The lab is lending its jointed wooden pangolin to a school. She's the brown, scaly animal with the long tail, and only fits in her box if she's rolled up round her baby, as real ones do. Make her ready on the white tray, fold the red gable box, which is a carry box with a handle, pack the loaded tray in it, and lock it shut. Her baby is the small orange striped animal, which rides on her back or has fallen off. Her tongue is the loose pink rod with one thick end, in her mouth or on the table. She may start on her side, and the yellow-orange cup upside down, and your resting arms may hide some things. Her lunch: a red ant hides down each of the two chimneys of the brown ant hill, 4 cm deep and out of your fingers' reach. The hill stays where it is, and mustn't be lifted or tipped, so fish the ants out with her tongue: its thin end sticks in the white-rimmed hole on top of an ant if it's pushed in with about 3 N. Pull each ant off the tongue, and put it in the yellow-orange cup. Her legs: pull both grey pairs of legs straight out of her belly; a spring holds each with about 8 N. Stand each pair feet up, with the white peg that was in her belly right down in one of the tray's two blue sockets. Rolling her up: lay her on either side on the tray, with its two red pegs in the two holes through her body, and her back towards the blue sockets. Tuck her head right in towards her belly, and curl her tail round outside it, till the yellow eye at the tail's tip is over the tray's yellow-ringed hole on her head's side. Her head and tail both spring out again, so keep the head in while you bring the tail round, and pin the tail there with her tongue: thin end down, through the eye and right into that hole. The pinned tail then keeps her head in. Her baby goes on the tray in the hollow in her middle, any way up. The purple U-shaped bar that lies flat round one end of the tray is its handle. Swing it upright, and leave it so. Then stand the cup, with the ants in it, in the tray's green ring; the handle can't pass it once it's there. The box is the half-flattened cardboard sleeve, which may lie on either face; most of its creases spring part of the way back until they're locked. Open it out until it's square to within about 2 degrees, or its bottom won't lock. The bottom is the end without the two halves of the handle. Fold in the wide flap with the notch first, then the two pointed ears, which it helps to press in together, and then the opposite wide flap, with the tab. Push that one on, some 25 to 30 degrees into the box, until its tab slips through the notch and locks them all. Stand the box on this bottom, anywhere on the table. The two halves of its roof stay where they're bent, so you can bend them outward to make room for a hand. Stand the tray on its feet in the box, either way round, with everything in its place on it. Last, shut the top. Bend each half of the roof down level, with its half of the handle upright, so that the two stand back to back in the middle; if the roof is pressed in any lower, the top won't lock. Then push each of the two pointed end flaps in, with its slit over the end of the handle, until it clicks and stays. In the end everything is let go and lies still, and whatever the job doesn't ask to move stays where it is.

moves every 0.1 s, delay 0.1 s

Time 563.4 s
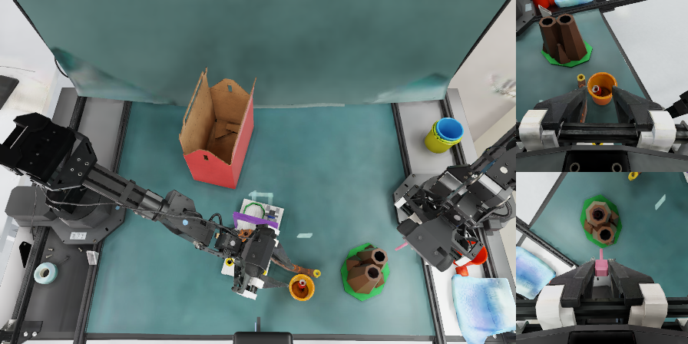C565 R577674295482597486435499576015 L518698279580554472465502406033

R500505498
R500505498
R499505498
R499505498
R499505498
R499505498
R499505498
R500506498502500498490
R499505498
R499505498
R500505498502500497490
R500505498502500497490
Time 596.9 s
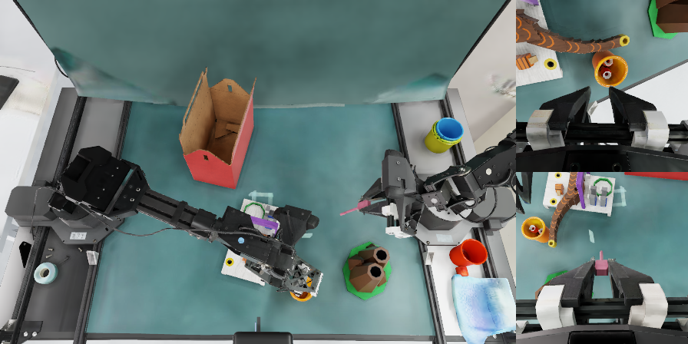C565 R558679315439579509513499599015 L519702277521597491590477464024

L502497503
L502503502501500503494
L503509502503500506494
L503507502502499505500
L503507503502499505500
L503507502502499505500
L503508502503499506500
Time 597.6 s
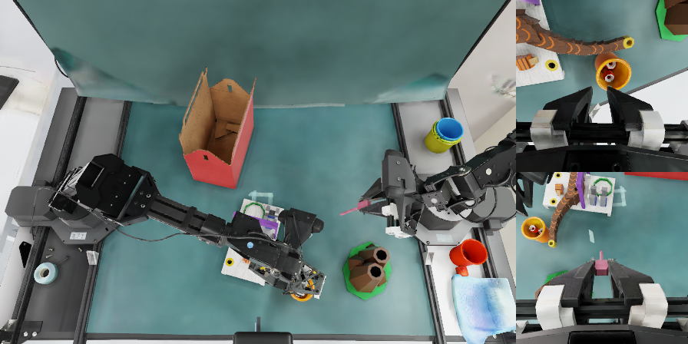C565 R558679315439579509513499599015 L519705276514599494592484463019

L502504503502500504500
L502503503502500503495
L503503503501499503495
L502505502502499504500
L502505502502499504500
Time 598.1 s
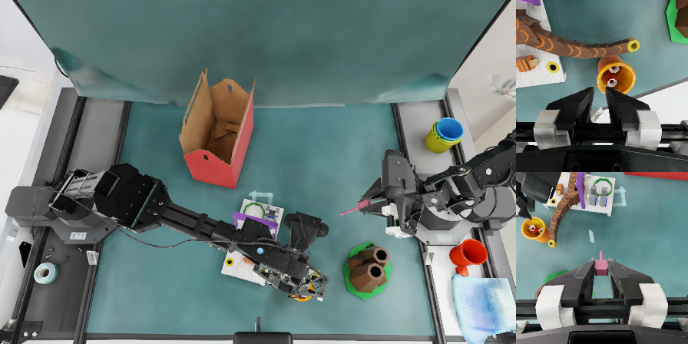C565 R558679315439579509513499599015 L520709276508600497592492463014

L501502503501500503500
L501500503
L502497503
L502497503
L501497503
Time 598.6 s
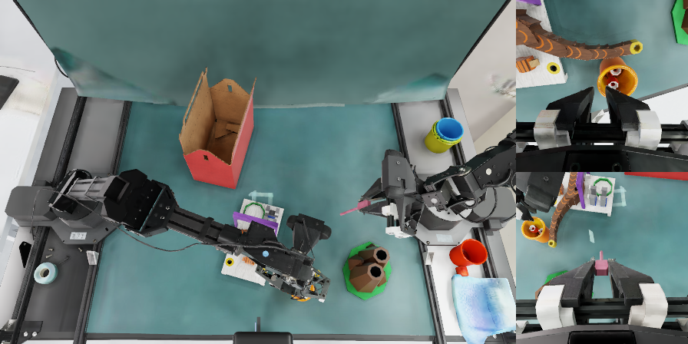C565 R558679315439579509513499599015 L520710276504600498593496463014

L501498503
L501498503
L501498503
L501498503
L501498503
L501498503
L501498502
L501498502
L501498502
L500498501
L501497502
L501498502
L501498501
L501498501
L501498501
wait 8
L500502500
L499506501
L499509500
L498511500
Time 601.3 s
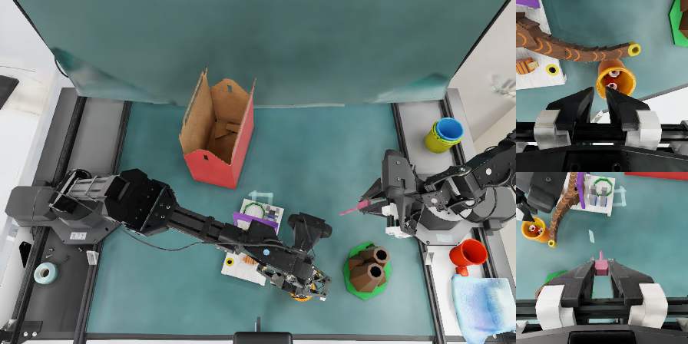C565 R558679315439579509513499599015 L521711277505600498593495463014

L498511501
L497511501
L497511501
L497511501
L498508501
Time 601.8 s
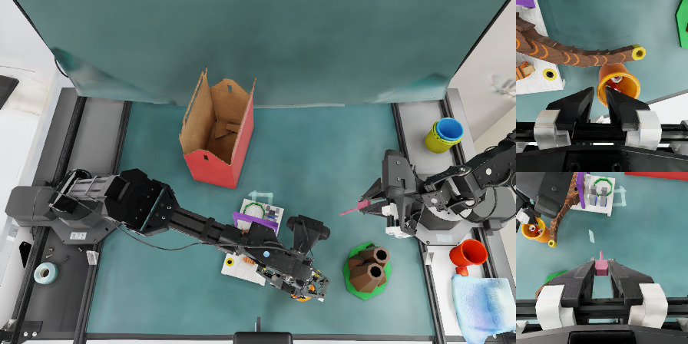C565 R558679315439579509513499599015 L520715277505600498593495463014

L497508501
L497509501
L497508501
L497506501
L498503501
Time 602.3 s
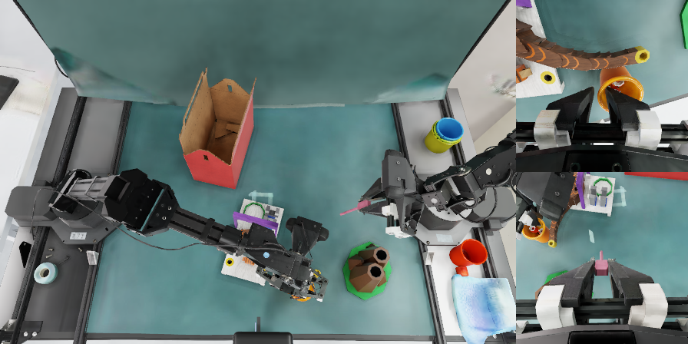C565 R558679315439579509513499599015 L520717277505600498593495463014

L498502501
L498502501
L498503501
L498502501
L498502501
L498502501
L498502501
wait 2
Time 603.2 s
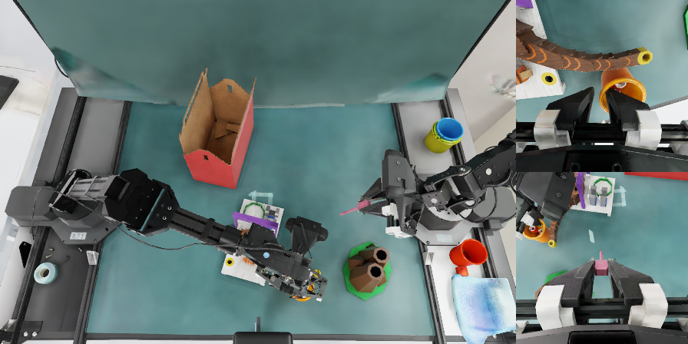C565 R558679315439579509513499599015 L520718277504600498593495463014

hold
hold
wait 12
L500498499500500499486
L500497500500499500486
L500498500500500500495
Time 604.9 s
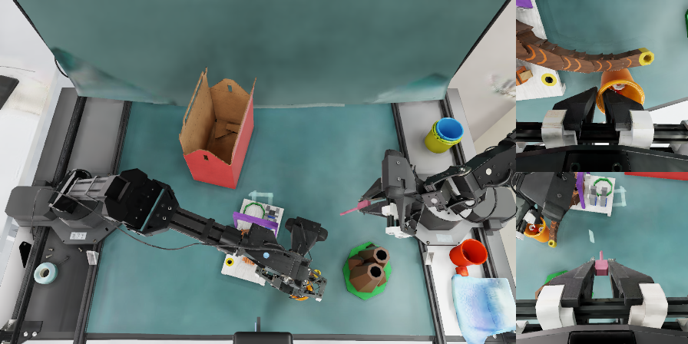C565 R558679315439579509513499599015 L520719277504600498593495463004

L500498500
L500498500
L501497500
L499487501
L497478502
L497469502
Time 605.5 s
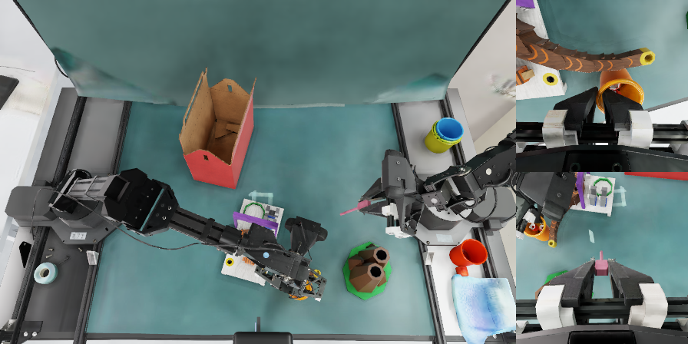C565 R558679315439579509513499599015 L519718278503600498593496463004

L498464502
L498464502
L497464503
L494462505
L491459506
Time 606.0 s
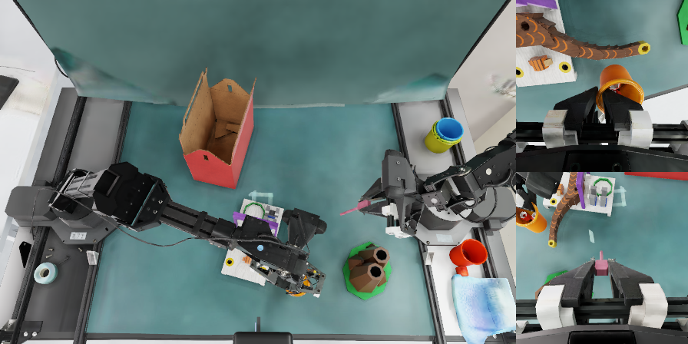C565 R558679315439579509513499599015 L516706279503600499593497463004

L489458508
L486461510
L489475507
L494488504
L497498501
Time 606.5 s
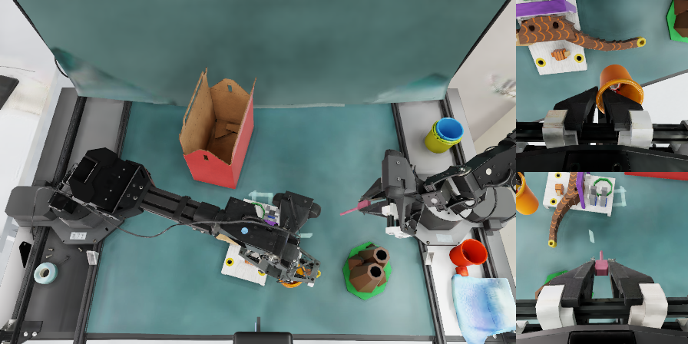C565 R558679315439579509513499599015 L512691282505600498593495463003

hold
hold
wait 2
L497492505501508499497
L493486510501516499497
L491482515501520499497
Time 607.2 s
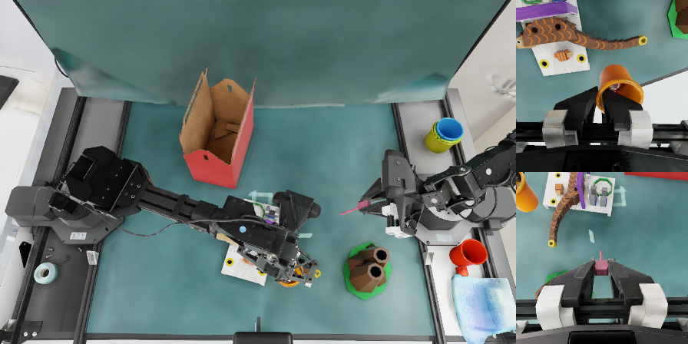C565 R558679315439579509513499599015 L511690282504600498590495457003

L491482517501521500497
L491483516501521500497
L490486515501521500497
L490487517501521500497
L492488519501522500497
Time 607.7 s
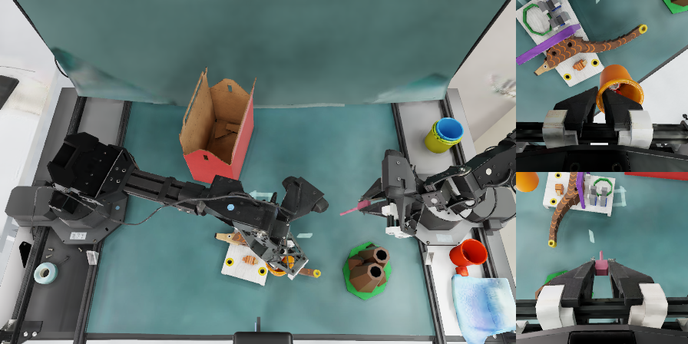C565 R558679315439579509513499599015 L507682289505600498570495429003

L493491521501522500497
L494493522501521500497
L495495525501521501497
L496497526501521501497
L497499528501521501497
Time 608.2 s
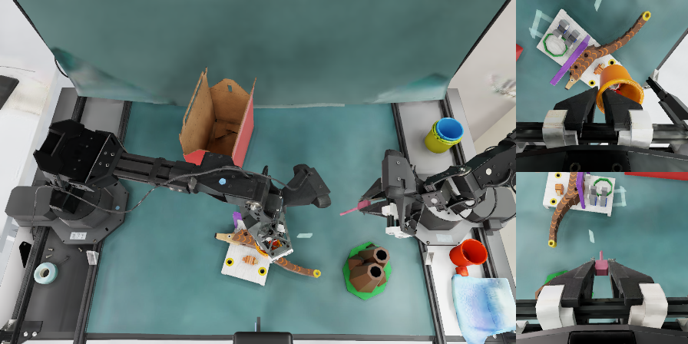C565 R558679315439579509513499599015 L504678299504600498541496409003

L497500528501521501497
L497501528501521502497
L497501528501521502497
L497501529500521502497
L497500529500521501497
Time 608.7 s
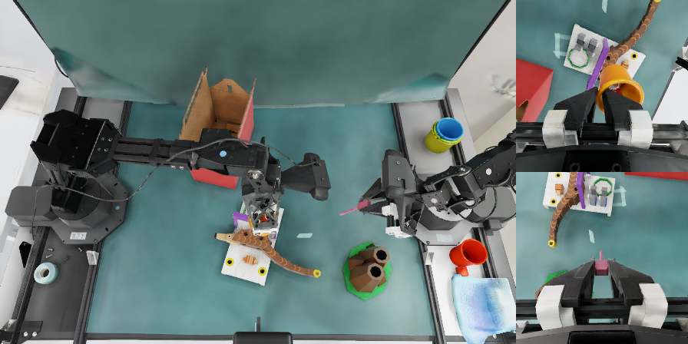C565 R558679315439579509513499599015 L502677312502600498507498400003

L497502527499521501497
L497503525499521502497
L498507521499521503497
L498510518499521503497
L499520515499513503497
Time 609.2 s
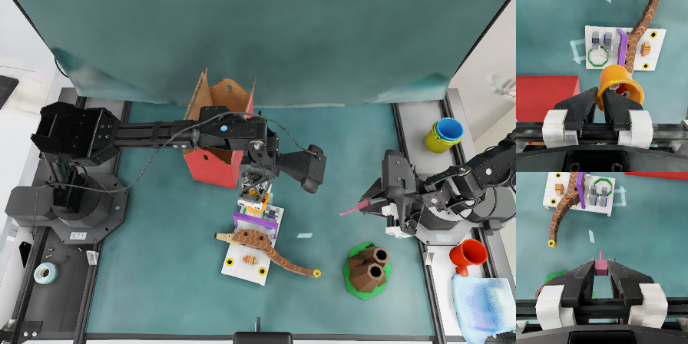C565 R558679315439579509513499599015 L501676324499600498472498404003

L499530515499505502497
L500535511
L501531507
L501525502
L501516500
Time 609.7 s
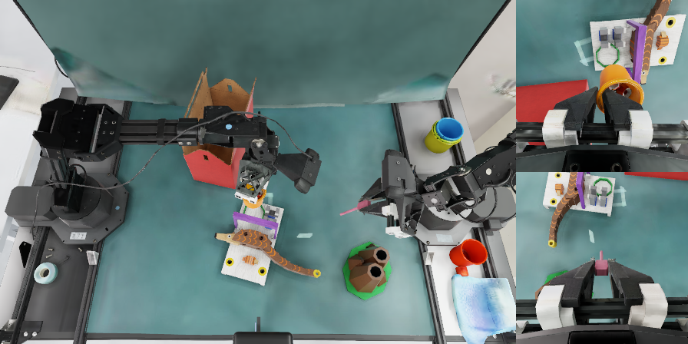C565 R558679315439579509513499599015 L500687329497600498465497407003

L501515500
L501515500
L501514501
L501514500
L501513500
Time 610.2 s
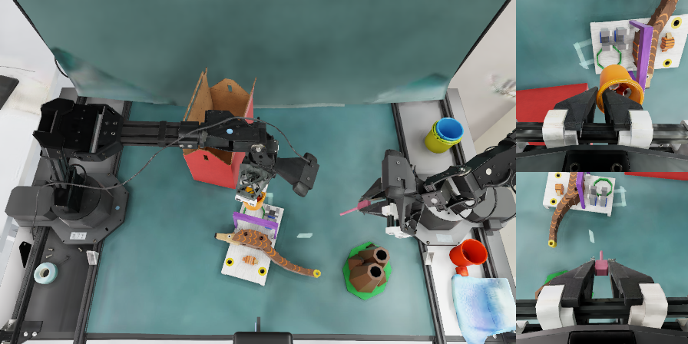C565 R558679315439579509513499599015 L500691330498600498464497407003

L500514500
L501514501
L501511500
L501509500
L501508499
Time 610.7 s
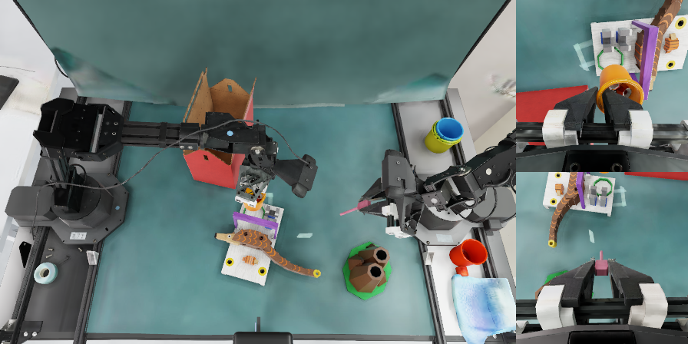C565 R558679315439579509513499599015 L500694330498600498464497407003

L501507499
L500507499
L501507499
L501507499
L501507498
L501507499
L501507499
L501507500
L501506500
L501505500
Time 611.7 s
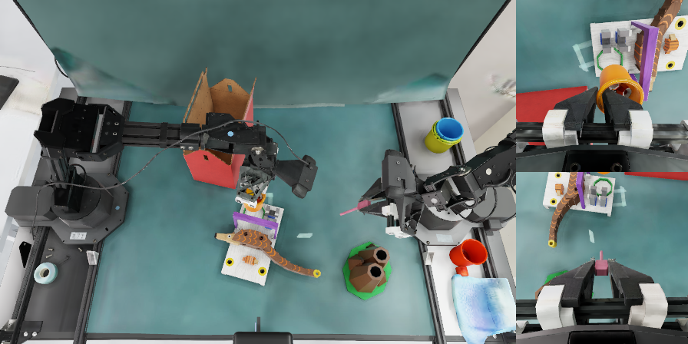C565 R558679315439579509513499599015 L500695330498600497464497407003

L501504500
L501503500
L501504500
L501504500
L501503500
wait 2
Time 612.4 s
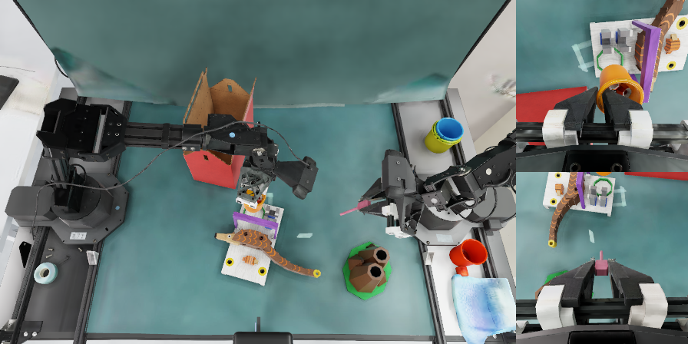C565 R558679315439579509513499599015 L500696330497600497464496407003

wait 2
L500505499
L501511499
L500516499
L498518498
L498518499
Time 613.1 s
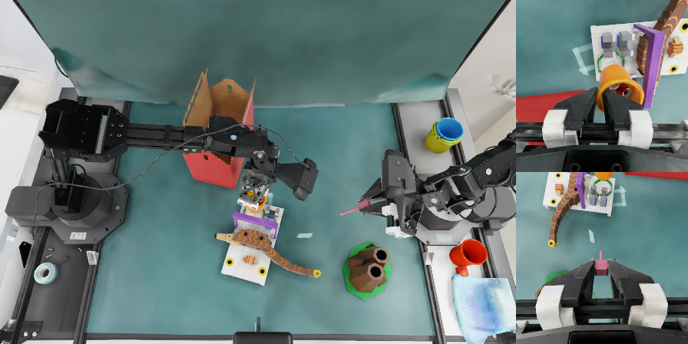C565 R558679315439579509513499599015 L500699330498600497464496407003

L498517498
L498516498
L498513498
L498512498
L498511498
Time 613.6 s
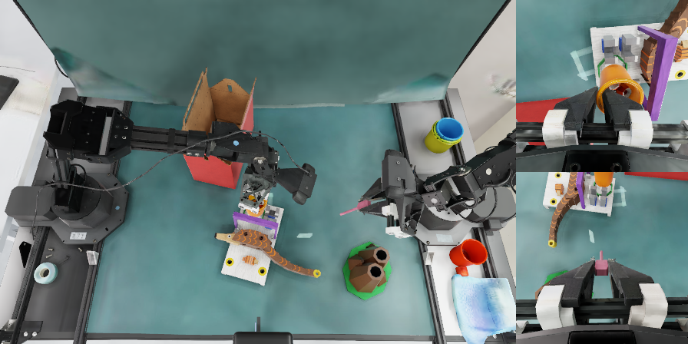C565 R558679315439579509513499599015 L501705330498600497465496407003

L498511498
L497511498
L497509498
L497506498
L497504498
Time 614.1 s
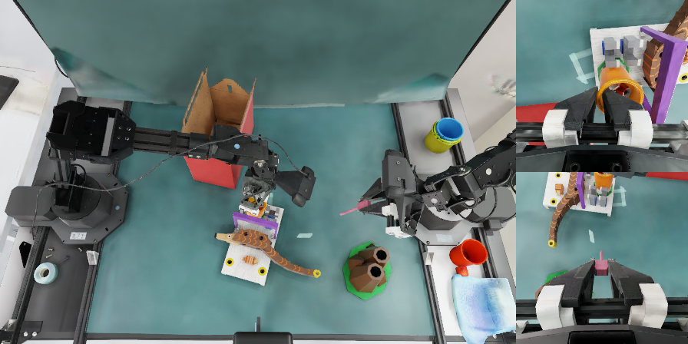C565 R558679315439579509513499599015 L501708330498600497465496407003

L498503498
L498503498
L498502498
L498502498
L499501498
hold
L499500499
L499500498
L499500498
L499500499
L499500498
L499500498
L499500498
L499503498
L498505498
L499506498
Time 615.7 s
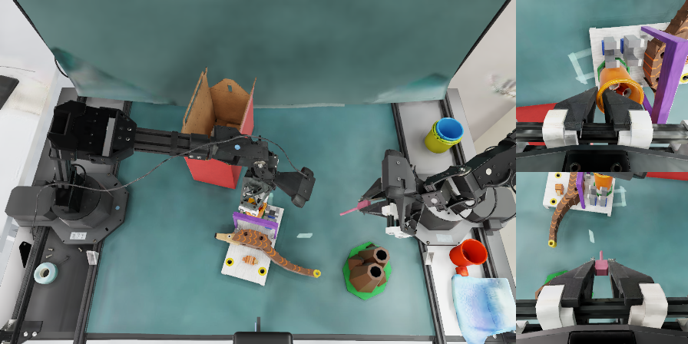C565 R558679315439579509513499599015 L500709330498600497464496407003

L498507499
L498507498
L499507498
L499507498
L499508498
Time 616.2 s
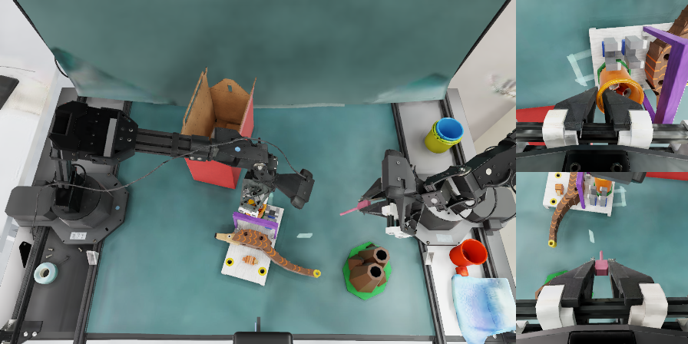C565 R558679315439579509513499599015 L500711330498600497465496407003

L498506497
L499504498
L499503499
L499503499
L499503499
L499503499
L499502499
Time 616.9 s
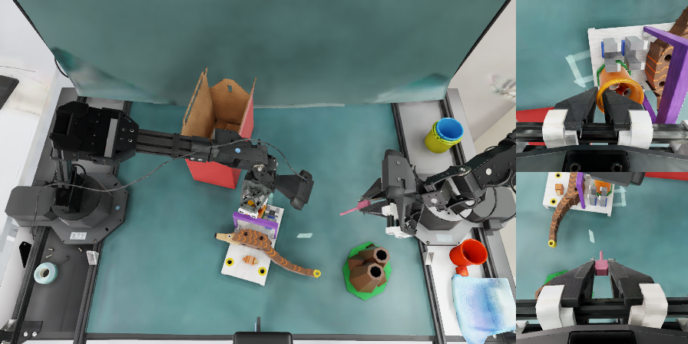C565 R558679315439579509513499599015 L500712330498600497465496407003

L499502499
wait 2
L499502499500500501514
L500503499500500500505
L499502499500500500508
L500501499
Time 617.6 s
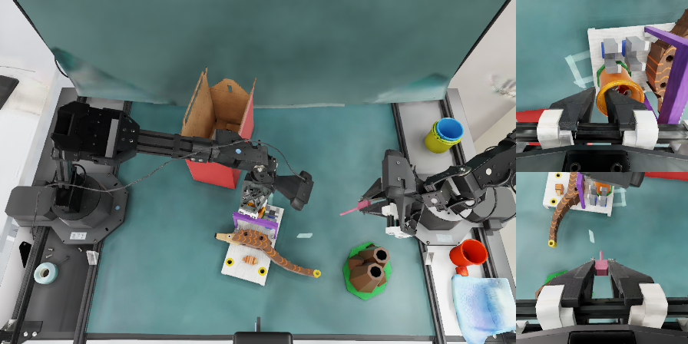C565 R558679315439579509513499599015 L500713330497600497465496407010

hold
hold
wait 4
L499489500
L499480500
L500470501
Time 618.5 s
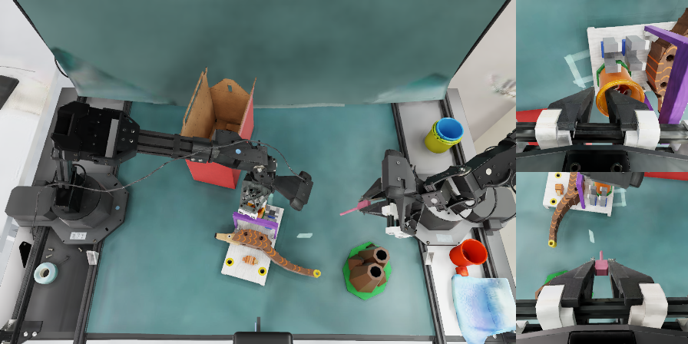C565 R558679315439579509513499599015 L499713330496600497465495407013

L503462502
L504456500500499496500
L504454498501499495500
L504452494501497493507
L504450491501497492507
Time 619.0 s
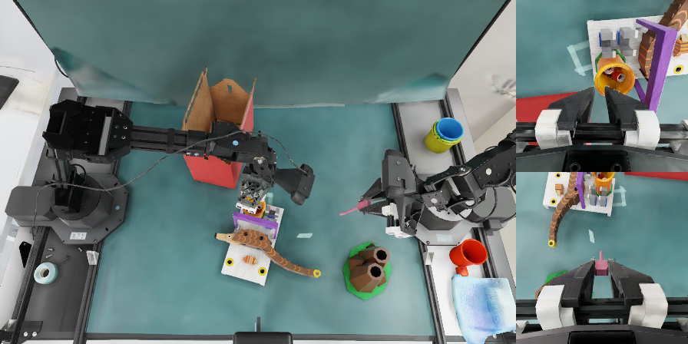C565 R558679315439579509513499599015 L499702329495600497466495406014

L503452482500497490510
L502456477500497490506
L501470469501496490509
L500482464501496490506
L499496466500498491507
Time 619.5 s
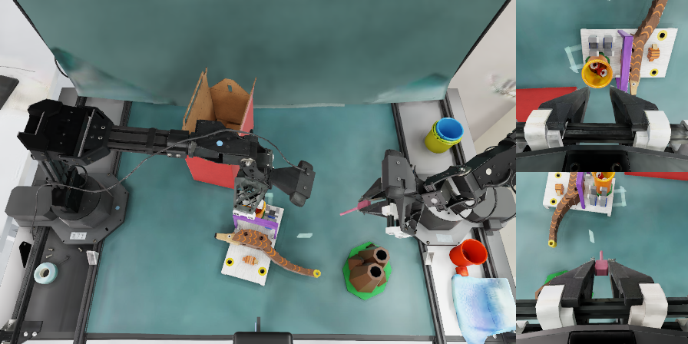C565 R558679315439579509513499599015 L499690321505600498471500404028

L498505471500499493500
L499513484500499495500
L500514494500499497500
L500508499
L501507501
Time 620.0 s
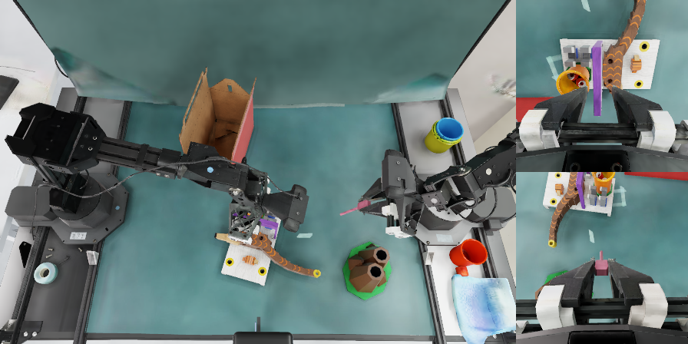C565 R558679315439579509513499599015 L498696311511599498472501404033

L501508501
L501507501
L501507501
L501508501
L500509501
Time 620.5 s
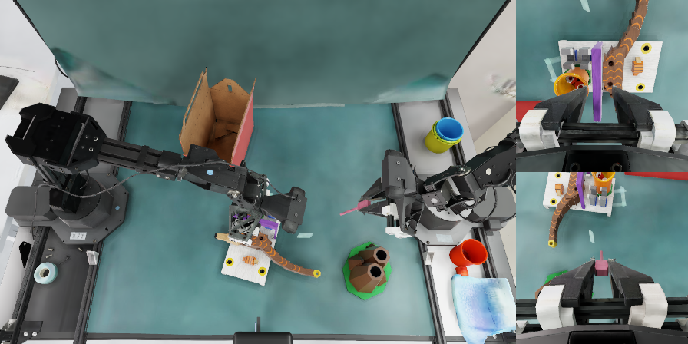C565 R558679315439579509513499599015 L499699311513599498472502404033

L500509501
L501509501
L501509501
L501506501
L501504501
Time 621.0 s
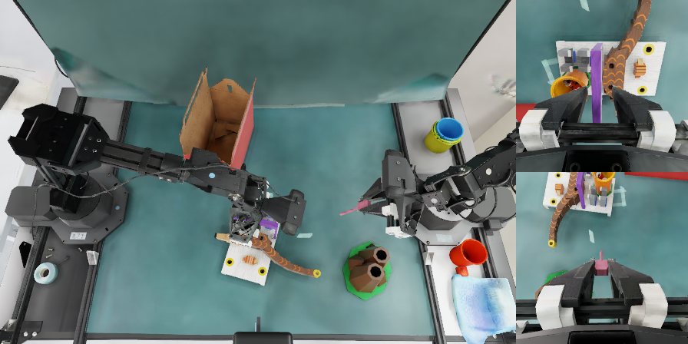C565 R558679315439579509513499599015 L499702311513599498472502404033

hold
hold
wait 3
L500499501500499500466
L500497502500499500466
L500497502500500500480
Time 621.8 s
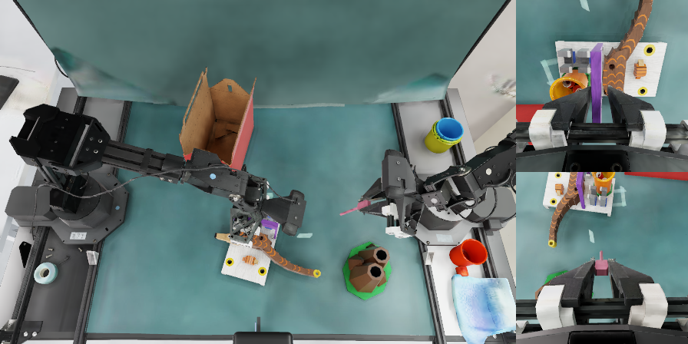C565 R558679315439579509513499599015 L499703311512599498473502404016

L501497502500500499490
L500498501500500500490
L500498502500500500490
L500492502
L500486502
L505482505
L510479508
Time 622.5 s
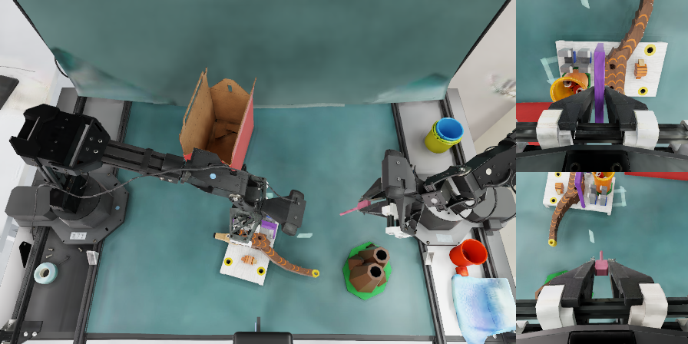C565 R558679315439579509513499599015 L498702311511599499473501404011

L518481513500500497490
L522486516500500497490
L524489519500500497490
L524489519500500497490
L524489518500500497490
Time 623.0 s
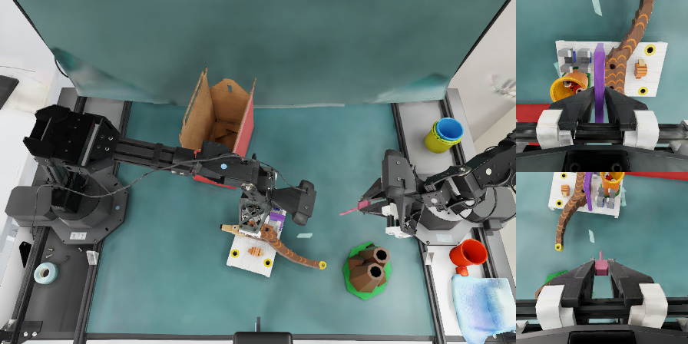C565 R558679315439579509513499599015 L503700317510600499473502404011

L523489517500500497490
L517489512499500496490
L515491510499500496490
L514493509499500497490
L514492507500500497490
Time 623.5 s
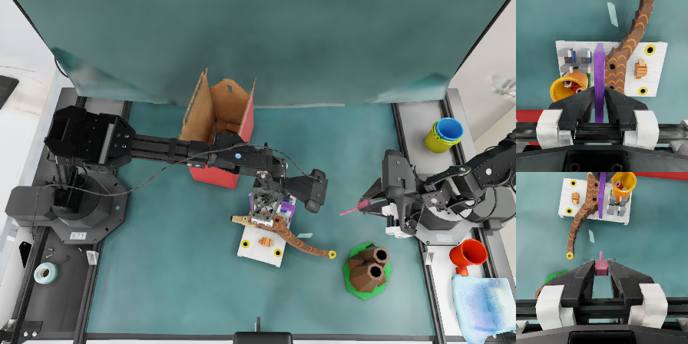C565 R558679315439579509513499599015 L509701322510600499473501404011

L510493506500500497490
L508494504500501496490
L506495502500501496490
L505497502500500496490
L503500502
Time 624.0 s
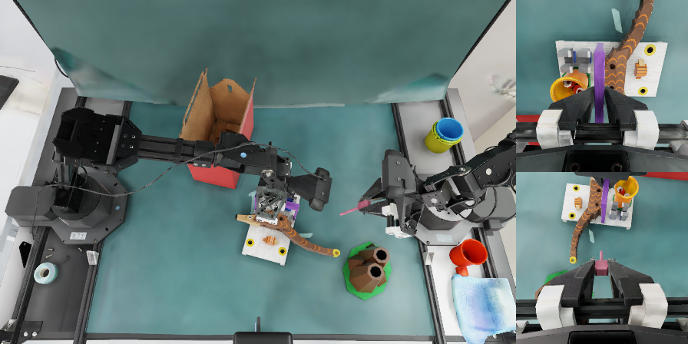C565 R558679315439579509513499599015 L512703323511599499473502404011

L502501502
L501501502
L501500502
L501501502
L501500502
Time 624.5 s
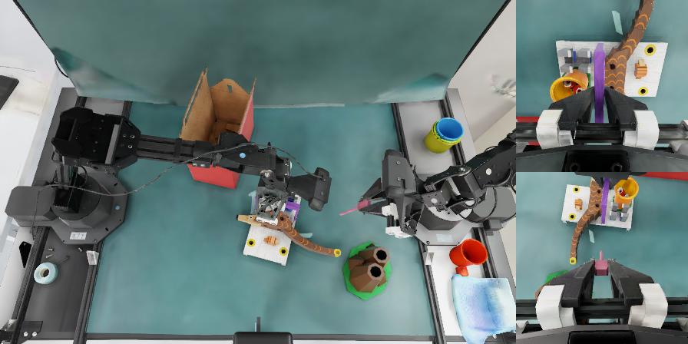C565 R558679315439579509513499599015 L512703323512599499473502404011

L501500502
L501500502
L501500502
L501500502
hold
L501500502
L501500502
L501500502
L501500502
L501500502
L501500502
L501501502500500499514
L501503502500500500506
L501502502500500500517
L500500502500500500511
L500498502500500499508
L501497502
